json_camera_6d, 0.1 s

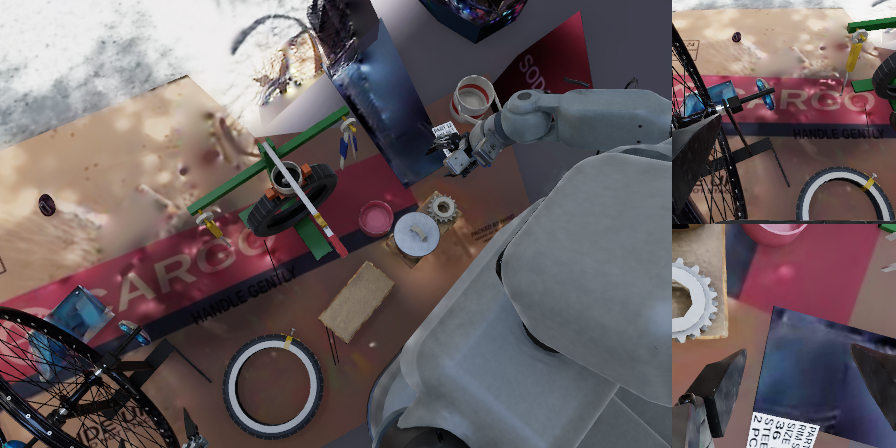R 250 -149 1275, -44 21 87, -69 -70 -18, 70. L -283 309 794, -36 -55 75, 90 -43 12, 101. Camera 1365, 0 -25 -97
{"right": {"position": [0.250, -0.149, 1.275], "rotation": [-0.572, 0.685, -0.451, -0.694, -0.697, -0.178], "gripper": 0.070}, "left": {"position": [-0.283, 0.309, 0.794], "rotation": [-0.256, -0.714, -0.651, 0.896, -0.429, 0.118], "gripper": 0.101}}

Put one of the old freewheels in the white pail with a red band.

{"right": {"position": [0.246, -0.140, 1.267], "rotation": [-0.509, 0.739, -0.440, -0.761, -0.626, -0.170], "gripper": 0.070}, "left": {"position": [-0.283, 0.309, 0.794], "rotation": [-0.256, -0.714, -0.651, 0.896, -0.429, 0.118], "gripper": 0.101}}
